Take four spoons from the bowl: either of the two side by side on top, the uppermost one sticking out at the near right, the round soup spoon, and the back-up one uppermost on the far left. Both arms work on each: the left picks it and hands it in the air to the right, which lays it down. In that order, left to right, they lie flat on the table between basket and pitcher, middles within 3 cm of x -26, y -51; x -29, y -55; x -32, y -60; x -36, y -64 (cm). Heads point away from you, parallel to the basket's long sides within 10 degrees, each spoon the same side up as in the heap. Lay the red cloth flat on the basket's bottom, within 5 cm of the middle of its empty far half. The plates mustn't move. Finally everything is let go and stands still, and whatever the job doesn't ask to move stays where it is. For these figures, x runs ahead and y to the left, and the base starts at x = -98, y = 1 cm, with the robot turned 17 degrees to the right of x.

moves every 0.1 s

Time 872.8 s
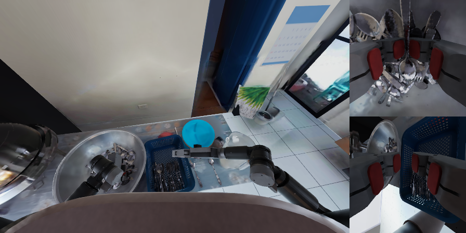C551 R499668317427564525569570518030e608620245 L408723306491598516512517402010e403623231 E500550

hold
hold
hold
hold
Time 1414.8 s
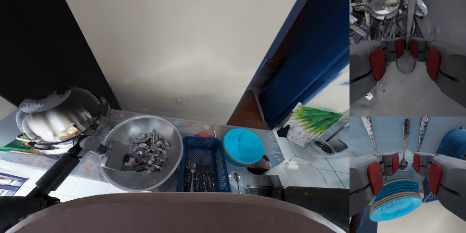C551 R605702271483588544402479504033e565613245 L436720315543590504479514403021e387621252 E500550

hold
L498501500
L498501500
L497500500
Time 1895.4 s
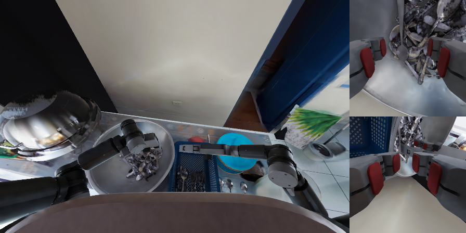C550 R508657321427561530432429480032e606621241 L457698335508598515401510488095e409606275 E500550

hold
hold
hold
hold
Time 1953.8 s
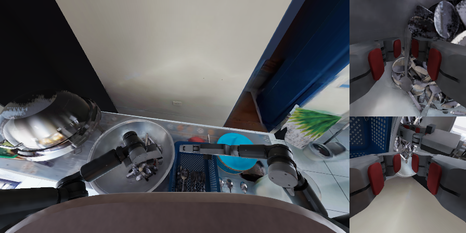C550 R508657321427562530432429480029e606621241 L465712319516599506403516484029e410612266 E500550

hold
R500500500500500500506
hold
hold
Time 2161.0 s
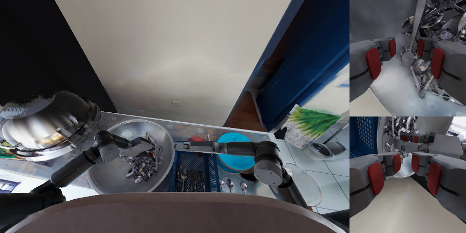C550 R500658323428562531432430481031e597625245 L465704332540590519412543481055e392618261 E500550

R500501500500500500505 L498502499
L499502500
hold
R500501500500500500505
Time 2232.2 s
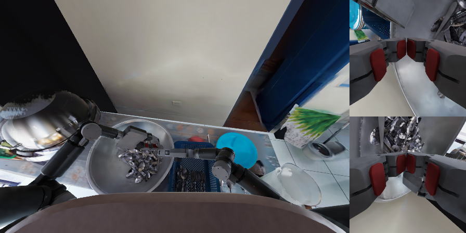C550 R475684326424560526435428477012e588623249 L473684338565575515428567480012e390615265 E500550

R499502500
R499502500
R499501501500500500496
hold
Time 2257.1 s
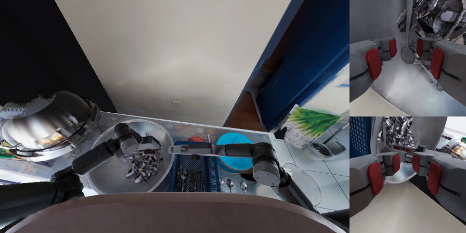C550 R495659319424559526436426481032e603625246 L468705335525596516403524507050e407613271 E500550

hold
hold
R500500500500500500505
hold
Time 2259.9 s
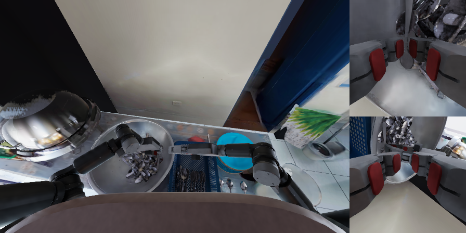C550 R495659319424559526436426481030e603625246 L469709334526596513404525506021e407613272 E500550

L501503499500500499505
L501503499
L500503500
R500501500500500500505 L500503500
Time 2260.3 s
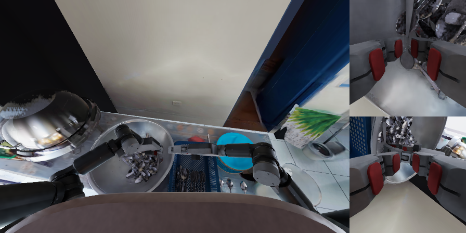C550 R495659319424559526436426481030e603625246 L469710335527595514404526506025e407613271 E500550

L500503500499500500500
L500503500
R500500500500500500506 L500502500
L501503499500500499505
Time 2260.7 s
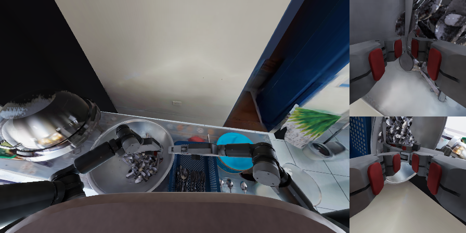C550 R495659319424559526436426481030e603625246 L469711334527595513404526506026e407613272 E500550

L501503499
R500501500500500500506
hold
hold
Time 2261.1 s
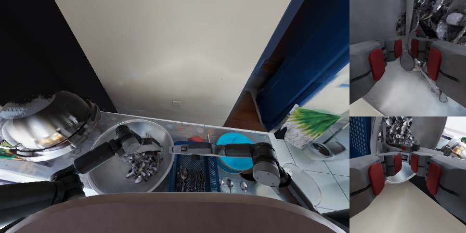C550 R495659319424559526436426481028e603625246 L470711335528595513404527506023e407613272 E500550

hold
hold
hold
hold
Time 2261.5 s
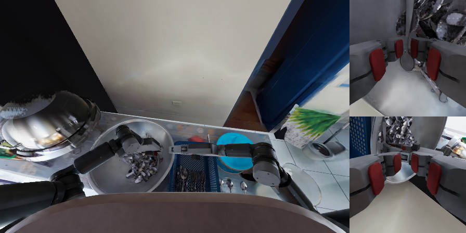C550 R495659319424559526436426481030e603625246 L470711335528595513404527506021e407613272 E500550

R500500500500500500505
L500500500499500500505
hold
R500501500500500500506
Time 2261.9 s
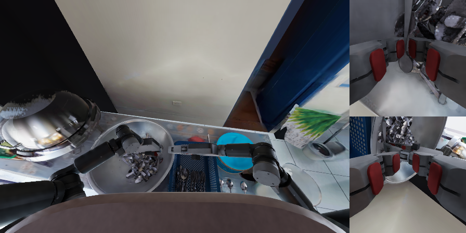C550 R495659319424559526436426481032e603625246 L469712334528595512404527506022e407613272 E500550

L500500500500500500505
hold
R500500500500500500505
hold
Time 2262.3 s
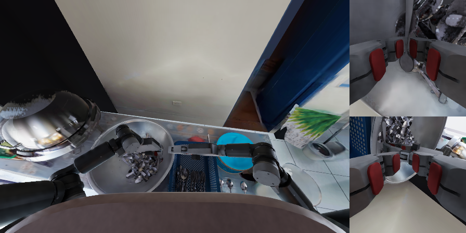C550 R495659319424559526436426481032e603625246 L469712334528595512404527506021e407613272 E500550

hold
hold
hold
hold
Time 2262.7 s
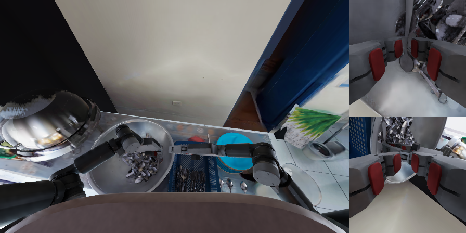C550 R495659319424559526436426481028e603625246 L469712334528595512404527506025e407613272 E500550

hold
R500500500500500500506
hold
hold
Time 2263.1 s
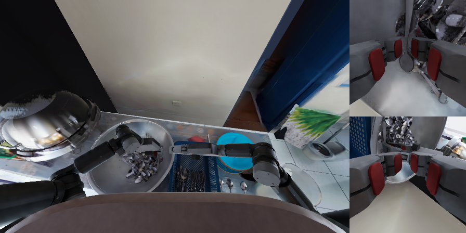C550 R495659319424559526436426481028e603625246 L469712334528595512404527506025e407613272 E500550

R500501500500500500507
hold
hold
R500500500500500500505
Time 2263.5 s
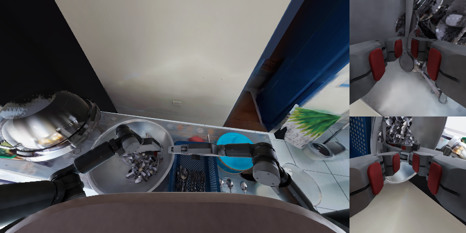C550 R495659319424559526436426481032e603625246 L469712334528595512404527506023e407613272 E500550

hold
hold
R500501500500500500505
hold
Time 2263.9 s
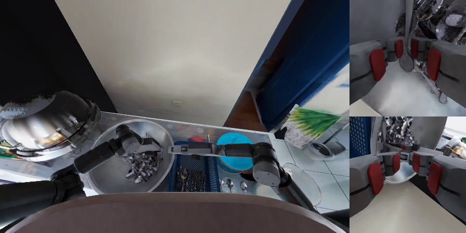C550 R495659319424559526436426481033e603625246 L469712334528595512404527506023e407613272 E500550

hold
L500501500500500500505
R500500500500500500505
hold
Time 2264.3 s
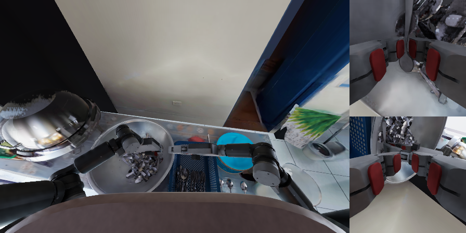C550 R495659319424559526436426481027e603625246 L469712334528595512404527506021e407613272 E500550

hold
R500500500500500500507
hold
hold
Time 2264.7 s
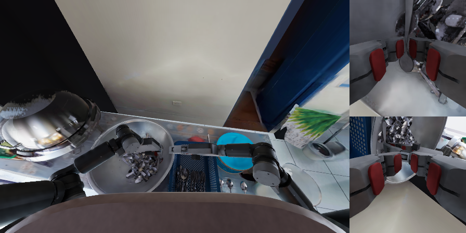C550 R495659319424559526436426481025e603625246 L469712334528595512404527506020e407613272 E500550

R500501500500500500506 L500500500500500500505
hold
hold
R500500500500500500506 L500501500500500500505
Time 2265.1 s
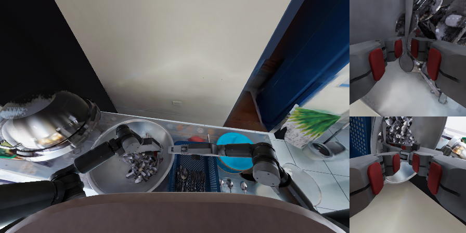C550 R495659319424559526436426481032e603625246 L469712334528595512404527506025e407613272 E500550

hold
hold
R500500500500500500506
hold
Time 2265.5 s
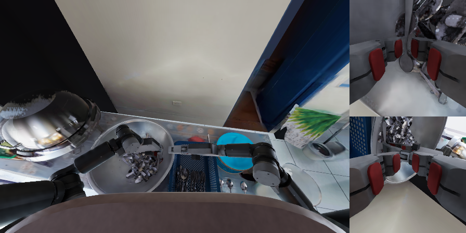C550 R495659319424559526436426481031e603625246 L469712334528595512404527506025e407613272 E500550

hold
R499500500500500500505
hold
hold
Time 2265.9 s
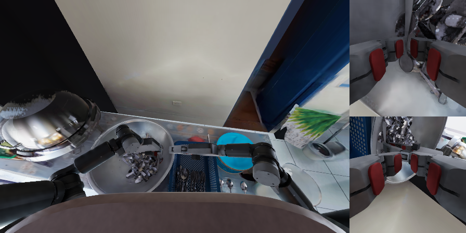C550 R495659319424559526436426481028e603625246 L469712334528595512404527506021e407613272 E500550

hold
L500500500500500500506
hold
hold
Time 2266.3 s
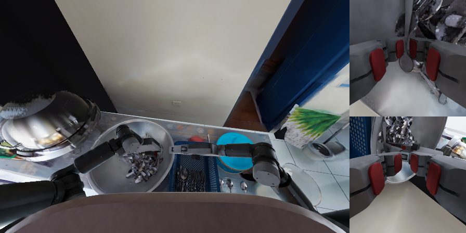C550 R495659319424559526436426481028e603625246 L469712334528595512404527506022e407613272 E500550

R500501500500500500506
hold
hold
R500500500500500500506
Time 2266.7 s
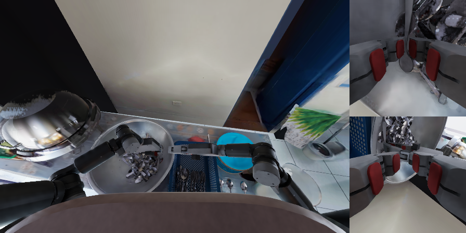C550 R495659319424559526436426481032e603625246 L469712334528595512404527506023e407613272 E500550

L500500500500500500506
hold
hold
hold
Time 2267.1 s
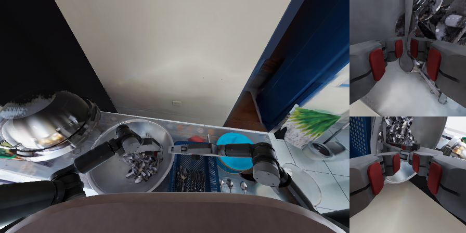C550 R495659319424559526436426481028e603625246 L469712334528595512404527506025e407612272 E500550

hold
R500501500500500500505 L500501501
L501502502
L501502502501500500507
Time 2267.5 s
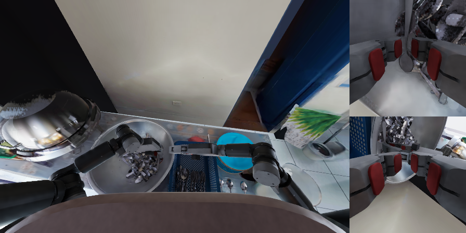C550 R495659319424559526436426481028e603625246 L469712335528595512404527506026e407612272 E500550

L501502502
L500502501
hold
L500501500500500500506
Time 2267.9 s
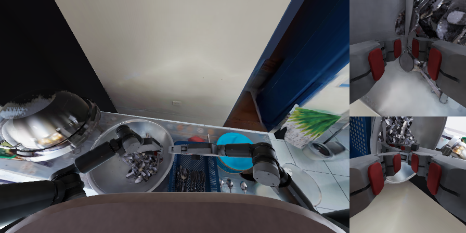C550 R495659319424559526436426481028e603625246 L470712335528595513404527506029e407612272 E500550

R500500500500500500505 L501501500
L500502500
hold
R500500500500500500506 L500502500
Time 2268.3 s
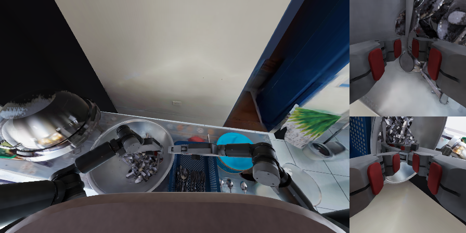C550 R495659319424559526436426481032e603625246 L470713335528595513404527506027e407612272 E500550

hold
L500502500
R500501500500500500506 L501502500500500501505
hold
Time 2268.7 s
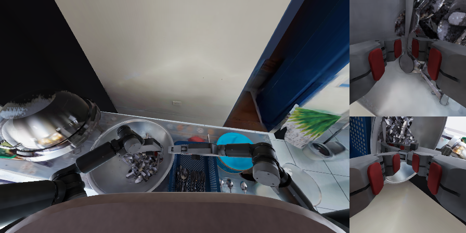C550 R495659319424559526436426481029e603625246 L470713335527595512404527506026e408612272 E500550

hold
L500502500
L500502501500500500507
hold
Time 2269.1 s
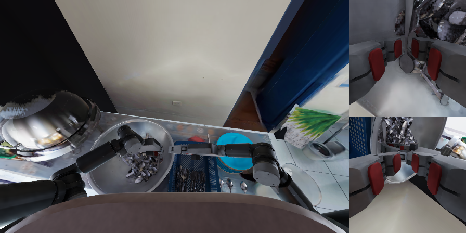C550 R495659319424559526436426481027e603625246 L470714335527595513404527506025e408612272 E500550

L500501500
R500500500500500500507 L500502500
L501502500500500500507
hold
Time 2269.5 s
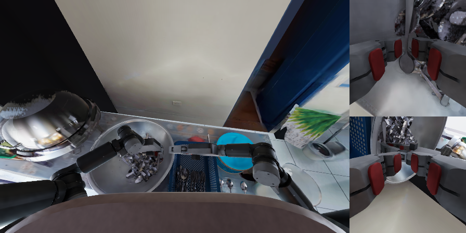C550 R495659319424559526436426481028e603625246 L470714335527595512404527506023e408612272 E500550

L500502500
L500502501500500500505
hold
L501501500
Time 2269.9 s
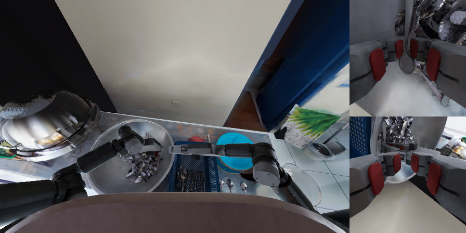C550 R495659319424559526436426481028e603625246 L470714335527595512404527506022e408612272 E500550

R500501500500500500505 L500502500
L500502500500500500506
hold
R500500500500500500506
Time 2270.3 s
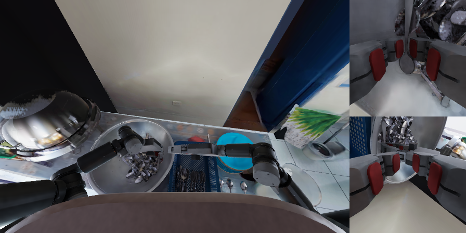C550 R495659319424559526436426481032e603625246 L470715335527595512404527506023e408612272 E500550

hold
hold
R500501500500500500506
hold
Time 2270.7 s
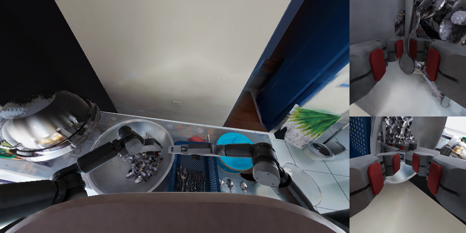C550 R495659319424559526436426481032e603625246 L470715335527595512404527506021e408612272 E500550

L500501500500500500506
R500500500500500500506
hold
hold
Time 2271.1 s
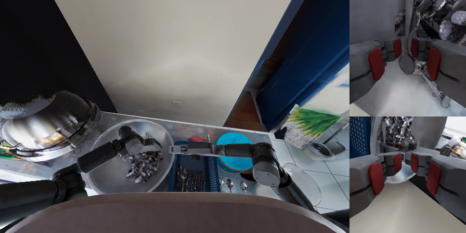C550 R495659319424559526436426481029e603625246 L470715335527595512404527506027e408612272 E500550

R500501500500500500505
hold
hold
hold
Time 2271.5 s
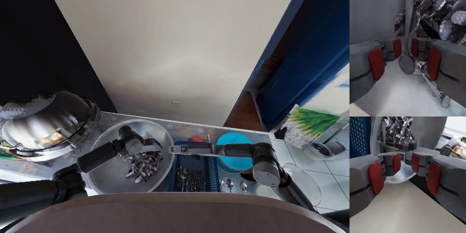C550 R495659319424559526436426481029e603625246 L470715335527595512404527506028e408612272 E500550

hold
hold
L500500500500500500505
R500500500500500500506
